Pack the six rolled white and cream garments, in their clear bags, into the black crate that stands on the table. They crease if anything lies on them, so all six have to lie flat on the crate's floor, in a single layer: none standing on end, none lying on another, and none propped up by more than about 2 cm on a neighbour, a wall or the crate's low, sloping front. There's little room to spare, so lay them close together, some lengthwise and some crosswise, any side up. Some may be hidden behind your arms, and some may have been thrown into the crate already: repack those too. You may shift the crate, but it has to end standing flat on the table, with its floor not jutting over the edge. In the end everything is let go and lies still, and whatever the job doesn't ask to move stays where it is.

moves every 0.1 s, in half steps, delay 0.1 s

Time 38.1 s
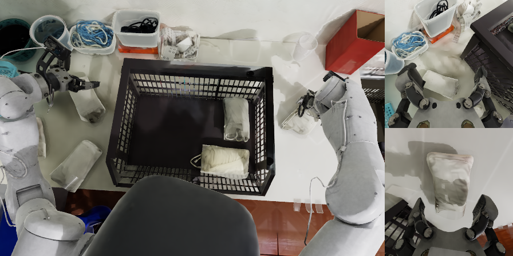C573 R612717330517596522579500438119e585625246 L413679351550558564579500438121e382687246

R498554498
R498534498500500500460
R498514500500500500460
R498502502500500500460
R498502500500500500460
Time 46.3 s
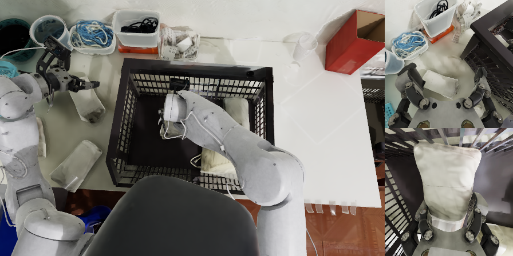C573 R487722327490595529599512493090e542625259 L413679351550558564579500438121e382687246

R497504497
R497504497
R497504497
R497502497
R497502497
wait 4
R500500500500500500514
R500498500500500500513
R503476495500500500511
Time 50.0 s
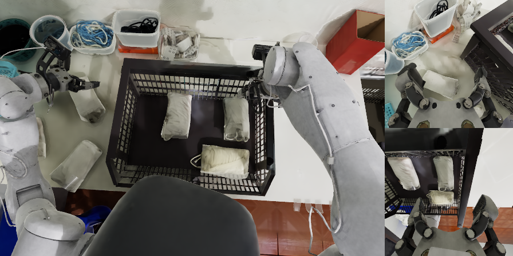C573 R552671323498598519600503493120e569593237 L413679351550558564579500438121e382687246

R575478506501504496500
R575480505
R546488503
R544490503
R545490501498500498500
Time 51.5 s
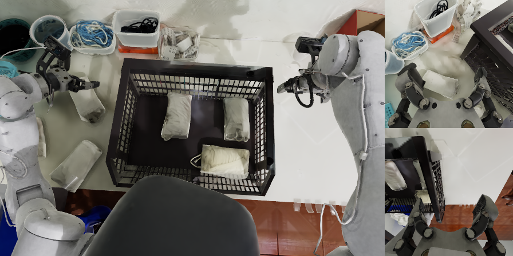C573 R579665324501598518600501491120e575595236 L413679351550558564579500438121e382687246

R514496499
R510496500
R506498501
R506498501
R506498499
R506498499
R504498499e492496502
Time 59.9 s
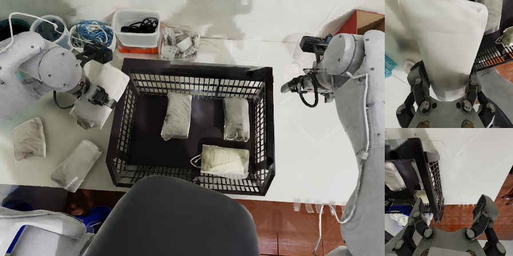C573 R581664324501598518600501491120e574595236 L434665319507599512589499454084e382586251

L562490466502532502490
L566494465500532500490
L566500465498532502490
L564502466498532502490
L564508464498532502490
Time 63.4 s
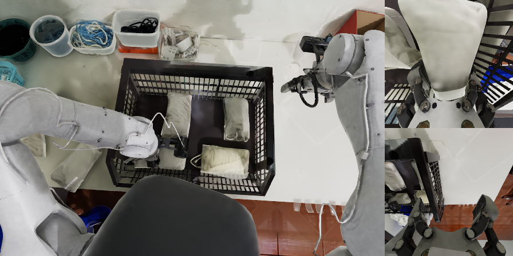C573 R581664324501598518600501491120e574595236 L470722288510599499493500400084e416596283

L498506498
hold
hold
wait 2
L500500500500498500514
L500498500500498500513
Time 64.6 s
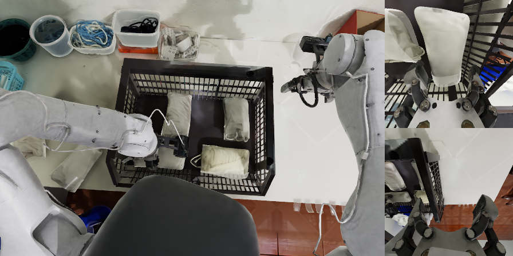C573 R581664324501598518600501491120e574595236 L470713287510600498494499400096e411591278

L479386496497488495500
L460390494495484495525
L453394492495482495525
L447404491496478493516
L445412491498476492500
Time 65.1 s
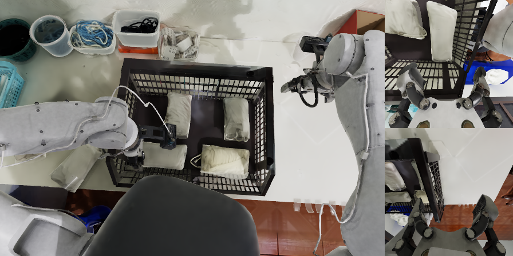C573 R581664324501598518600501491120e574595236 L462686284513599494507493400119e392584259

L442430488496474493500
L445444489498476492500
L443462490498476492500
L441470490498474492500
L436482489496472493500
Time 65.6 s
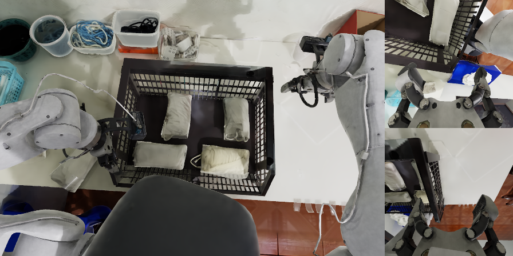C573 R581664324501598518600501491120e574595236 L446672281519598495528489405120e372593239

L434490489498472492500
L435500491498472492500e499492398
L433506494499470494500e520472400
L430516497498468498500
L434524496498472498500
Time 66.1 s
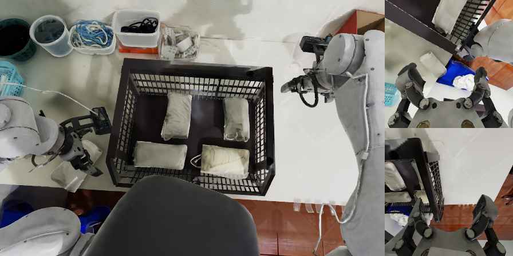C573 R581664324501598518600501491120e574595236 L431672279525597498548485413120e368596220

L436530499499474496500
L439534501499474496500
L443538502500474498500e513492466
L445540501500476500500e513492475
L445544501502478500500
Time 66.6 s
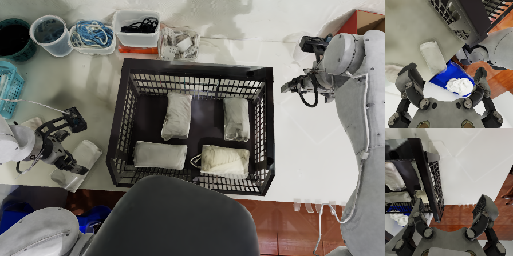C573 R581664324501598518600501491120e574595236 L414681280526596504568485428120e371595207

L447548503502478498500
L452548504502478498500
L452550506504480499500
L456546505504482499500
L464540504502484498500
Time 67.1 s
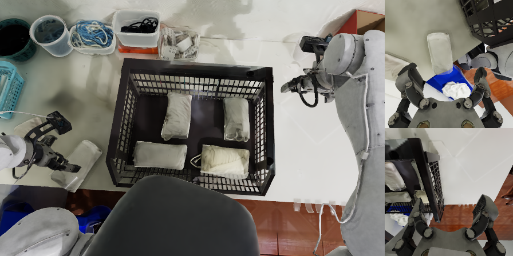C573 R581664324501598518600501491120e574595236 L401693281525596512579487441120e371596204

L472532502502488500500
L484518501502494500500
L488514503502494500500
L486516503
L486516501500494500500
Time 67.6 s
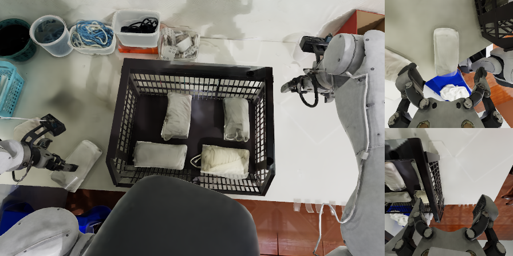C573 R581664324501598518600501491120e574595236 L395699282524596516584488447120e370597205

L488512503
L490512502502496500500
L490512502
L490510502500496500500
L491510504
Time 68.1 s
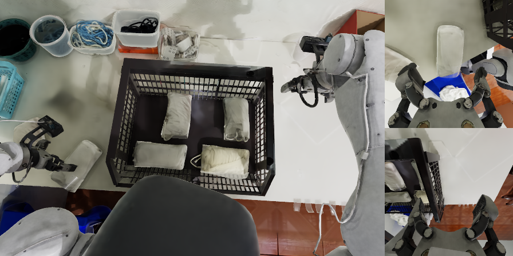C573 R581664324501598518600501491120e574595236 L393702282524596517585488450120e369598205

L494508501502496500500
L496504501
Le503492503
Le503494505
hold
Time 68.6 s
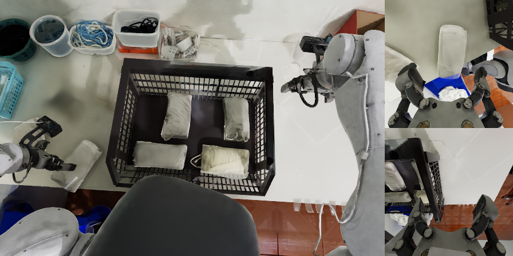C573 R581664324501598518600501491120e574595236 L391703282523595518586488451120e369598206

hold
hold
L509524496500508500500
L520550488500516500500
L521568483498512498500
L517570486498506498500
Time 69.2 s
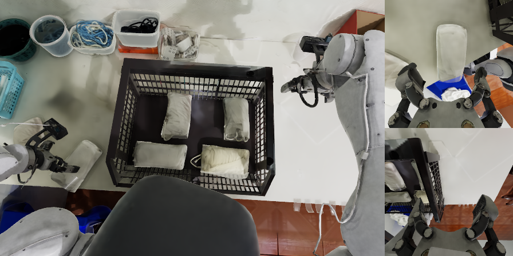C573 R581664324501598518600501491120e574595236 L393709282524595518583489445120e367600209

L512566489
L508562490498498498500
L506558491
L506554491e489516543
L503532493498500498460e494506530
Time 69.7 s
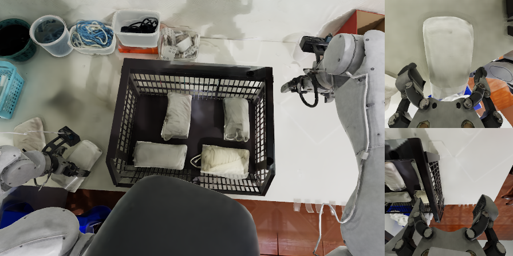C573 R581664324501598518600501491120e574595236 L396724281525595517583489445120e363606218

L498514492498500500460
L500504498500500500460
L502502498500500500460
L501502496498500500460
L501502496498500500460
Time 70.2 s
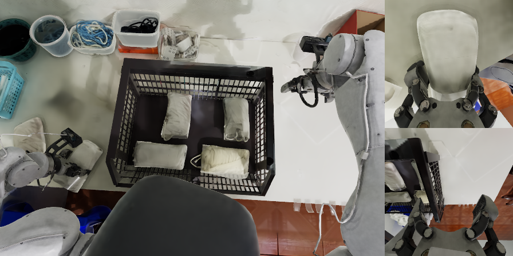C573 R581664324501598518600501491120e574595236 L396727280525595517583488445094e362606220

L501502496498500500460
L498480498
L496456501
L494432509
L493420514
L494448511
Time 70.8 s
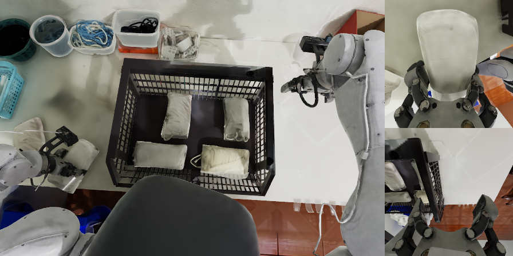C573 R581664324501598518600501491120e574595236 L395720279525596514583487445094e364603216

L496480509
L501496504
L501496504
L501496504
L501496504
L500498502
hold
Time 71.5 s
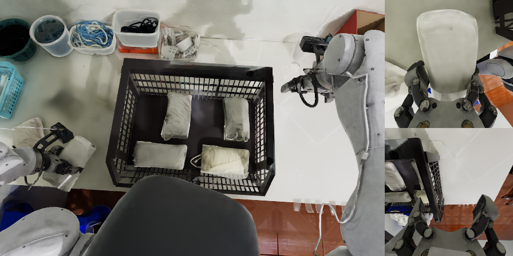C573 R581664324501598518600501491120e574595236 L394714280525596516583488445094e367600212

hold
L515462511502496500490
L527424523504490499490
L536402533506488499490
L538396535506488499490
L543396538506488501490
L547400539506486501490e521476491
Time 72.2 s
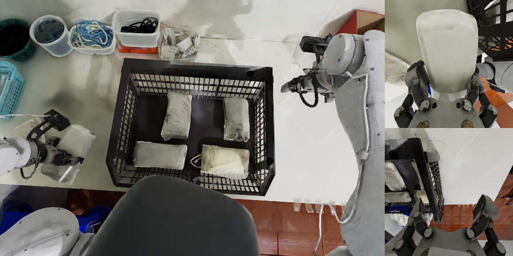C573 R581664324501598518600501491120e574595236 L403694286525595520588486454094e370596206

L553410536504488501490e517476504
L552422532503490503490
L553438530503492503490
L555448529503492503490
L558462524501494504490
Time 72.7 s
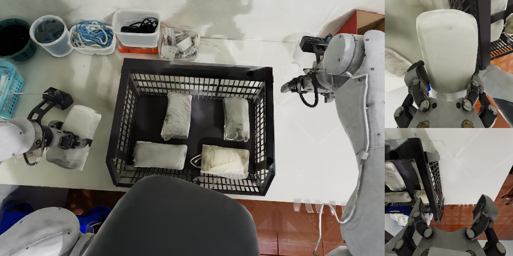C573 R581664324501598518600501491120e574595236 L416674294522594525593488464094e373592208

L560470524501494504490
L564480523500494502490
L566484523500494502490
L568492522498496502490
L570496522498496502490
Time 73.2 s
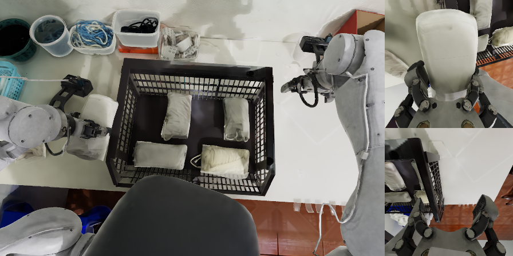C573 R581664324501598518600501491120e574595236 L430668299518595526595490470094e372590220

L570502522499496504490
L570506520499496504490
L569510518499496504490
L567512518499496504490
L567516518499496504490
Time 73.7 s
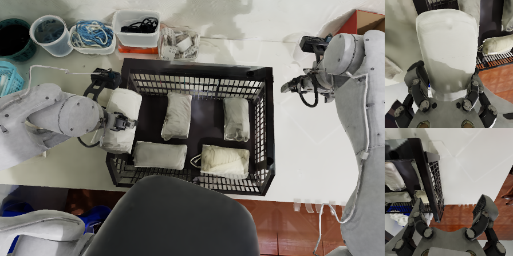C573 R581664324501598518600501491120e574595236 L450668304514596526597492475094e382583240

L566520521498494502490
L565524519498496502490
L565524519499496504490
L565526517499496504490e583480546
L563528519501496504490e584484539
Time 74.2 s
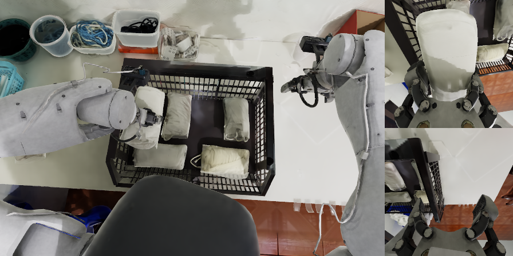C573 R581664324501598518600501491120e574595236 L465672308512596525598494480094e396578254

L561530520501496504490
L561532518501494504490
L561534518
L561536518500496502490e587502526
L561538518498494502490e590504520
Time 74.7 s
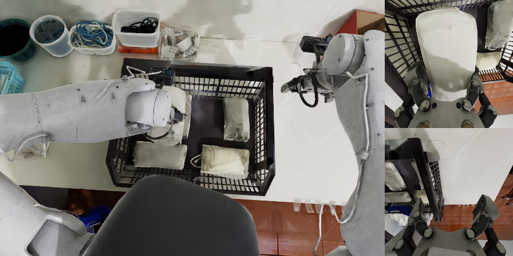C573 R581664324501598518600501491120e574595236 L483680312508596526599496484094e417577265

L556536523501494504490
L556538521
L557540518500496502490
L557544518501494504490e581526515
L557544518503494503490e584528509
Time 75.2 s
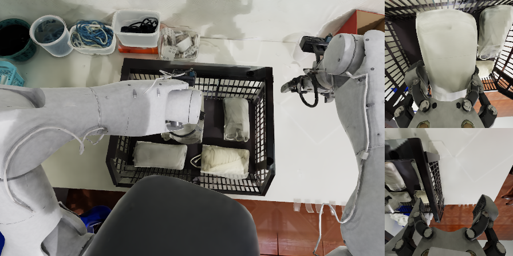C573 R581664324501598518600501491120e574595236 L498689316505597526599497489094e436582271

L552546522503496503490
L548550523502496502490
L543554521500494502490
L541556520e562546511
L533562522500496502490e555548511
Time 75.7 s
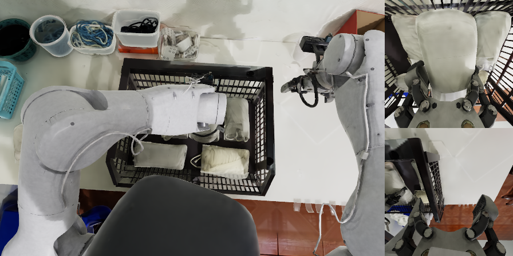C573 R581664324501598518600501491120e574595236 L511701320503596527600499492094e453591274

L521564524
L510564520
L501558516
L495548513
L496526511
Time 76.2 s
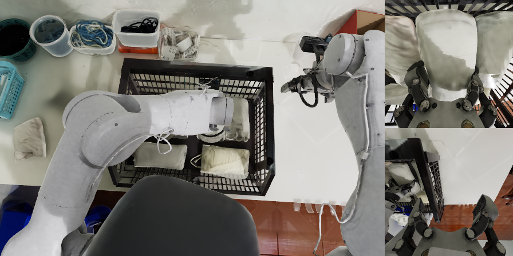C573 R581664324501598518600501491120e574595236 L516715323502596526600499494094e462602278

L496522509
L498522509
L495524507
L498520509e493520516
L496518509e491520516
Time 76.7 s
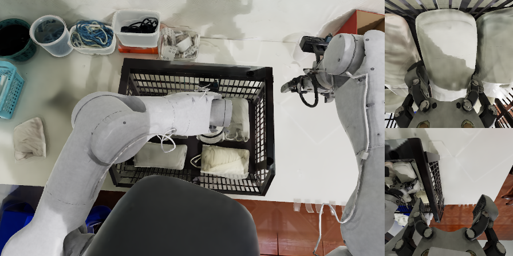C573 R581664324501598518600501491120e574595236 L516720324502596526600500494093e463606279

L499516504
L499514504
L497514507
L497510505
L497506505
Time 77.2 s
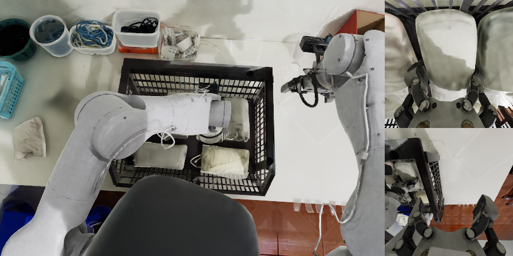C573 R581664324501598518600501491120e574595236 L516724325502596526600500494093e462609282

L495504505
L495504503
L495504503
L495504503
L495502503
L497502503
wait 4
L500500500500500500514
L500498500500500500513
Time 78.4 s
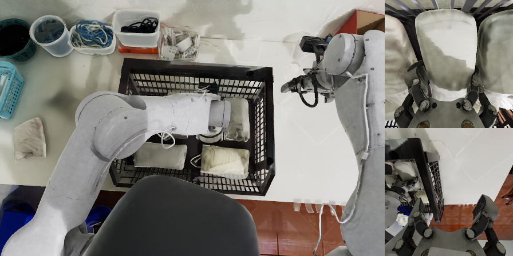C573 R581664324501598518600501491120e574595236 L515725325502596527600500494094e462609282

L499476496500500500511
L500452492
L503418487
L504398481
L482396481500500500500
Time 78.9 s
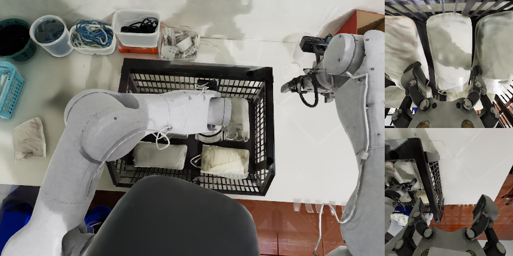C573 R581664324501598518600501491120e574595236 L514717324501596527600501494105e460604280

L459404480498500502500
L443420483497498505516
L446432487498498502516e468438456
L445444491498500502510e474444454
L442448496498498502500
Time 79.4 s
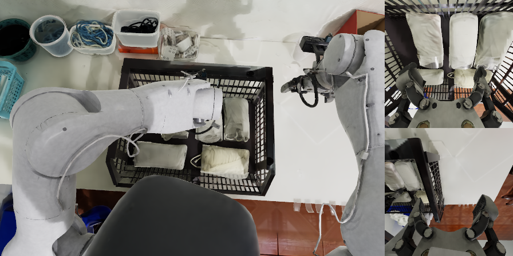C573 R581664324501598518600501491120e574595236 L502695319498597524600504495119e450586271

L441454494
L441458492498498502500
L441460492e469464462
L440462494498498500500e468466458
L435464493
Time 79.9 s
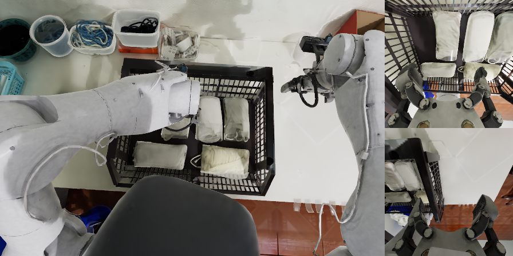C573 R581664324501598518600501491120e574595236 L487686318495597522600506496120e441577263

L435466493500496500500
L437468491
L437470491
L434474489500496498500
L434476489
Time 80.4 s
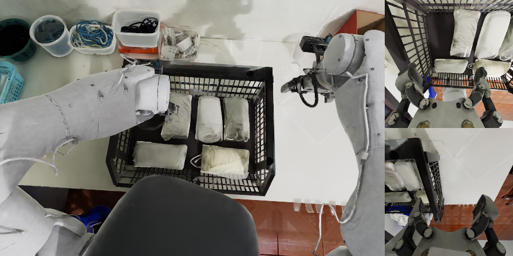C573 R581664324501598518600501491120e574595236 L470678316494597522600507499120e429571255

L434478489501498496500
L434480489
L432484488501496496500
L434488488
L432492488501496496500
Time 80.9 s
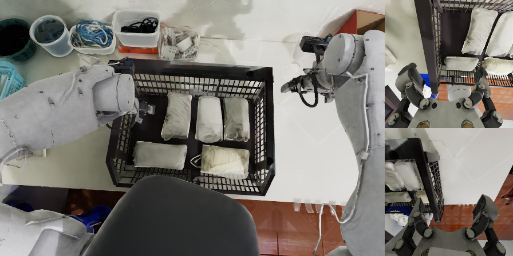C573 R581664324501598518600501491120e574595236 L452674314495597523600505501120e415569247

L432494490
L432496490501498496500
L434496488501496494500
L432498488501496494500
L432500490501498494500
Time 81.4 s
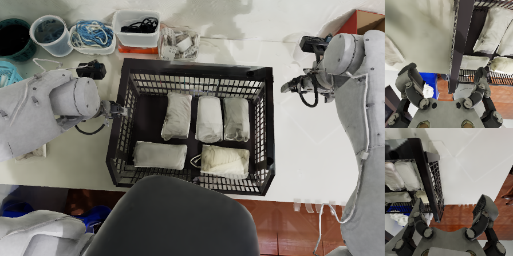C573 R581664324501598518600501491120e574595236 L434674312497597523600502504120e404570239

L432502490501496494500e452516465
L432504490501496494500e454516467
L434506489501496494500
L432506490
L432508490501496496500
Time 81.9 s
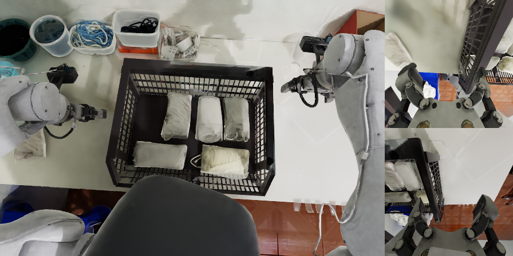C573 R581664324501598518600501491120e574595236 L416675309500597524600498506120e394573231

L433510492501496496500
L433512494501496496500
L433512494501496496500
L431514494501494496500
L432514496502494498500
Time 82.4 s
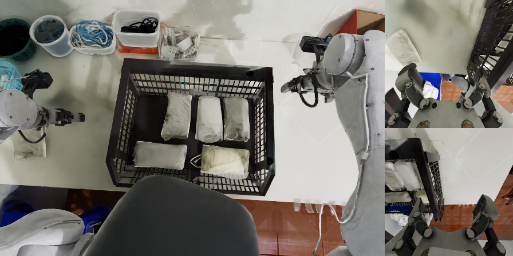C573 R581664324501598518600501491120e574595236 L399679307502597524600496508120e389575226

L432516498503494497500
L434518498503496497500
L434520498502494500500
L434520498504494499500
L434524500504494499500
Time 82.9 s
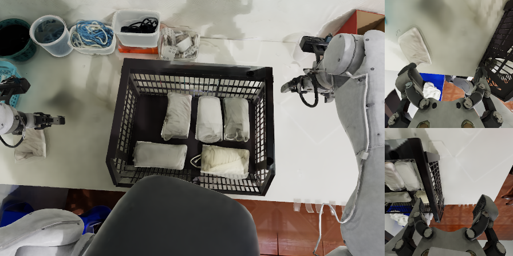C573 R581664324501598518600501491120e574595236 L382684306502597526599495513120e385578225

L432526498504494501500
L434526500505494503500
L436528499502494502500
L436530499502494502500
L434530500505492503500
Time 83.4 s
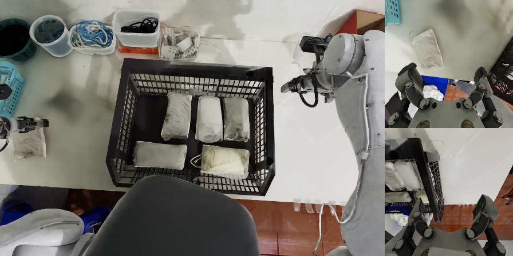C573 R581664324501598518600501491120e574595236 L365691306499596529598496517120e381581227

L463518500502494502500
L469516500502496502500
L464518504505496503500
L461520500
L480512500
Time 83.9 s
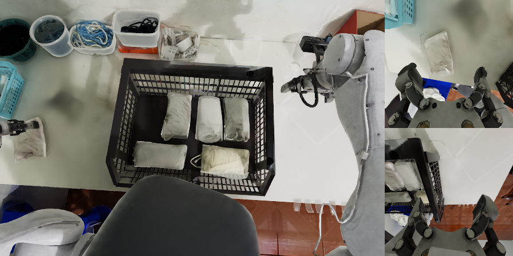C573 R581664324501598518600501491120e574595236 L354697305495595531598498522120e378584229

L482508504502498502500
L482508504
L482510502502498502500
L484508503
L488506503
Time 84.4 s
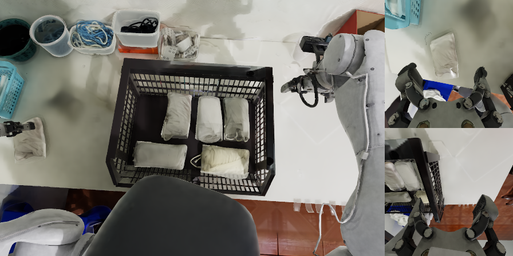C573 R581664324501598518600501491120e574595236 L349699305493594532597499523120e376586230

L488506503500498502500
L490506502
L490506502
L491502504
L497500503
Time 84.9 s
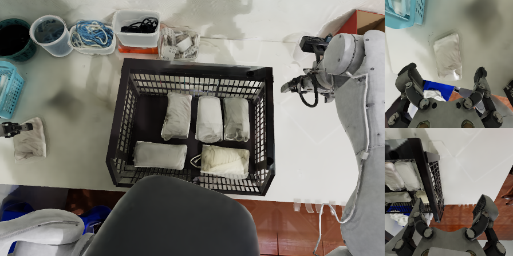C573 R581664324501598518600501491120e574595236 L346701305491594532597500525120e375587231

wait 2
L503498503
L503498503
L503498503
hold
L502526498502492500500
L502552491502482500500
L505572487500486498500
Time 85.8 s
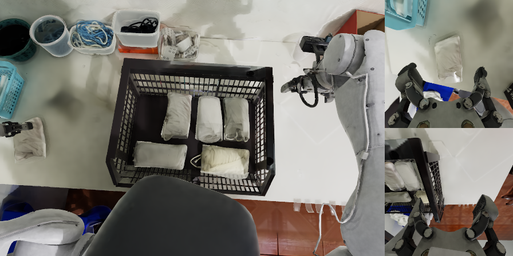C573 R581664324501598518600501491120e574595236 L345704306490594534596500528120e374589232

L502572491498492498500
L499566494498498500500
L497560495
L499556494
L497554495
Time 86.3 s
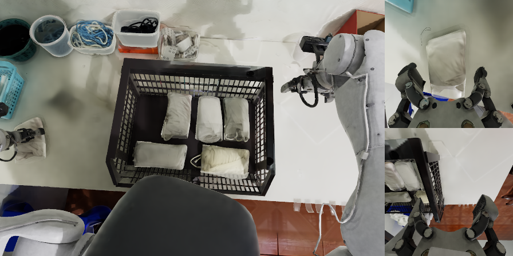C573 R581664324501598518600501491120e574595236 L346720305489594533595500532120e368597237

L497532497498498500460
L497512497498498500460
L498502498500500500460
L500502498500500500460
L499502496500500500460
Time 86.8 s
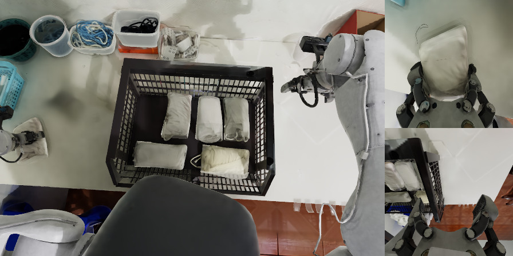C573 R581664324501598518600501491120e574595236 L346725305489594533595500533082e366601239

L499502496500500500460
L499502496498500500460
L499502496498500500460
hold
L500478498
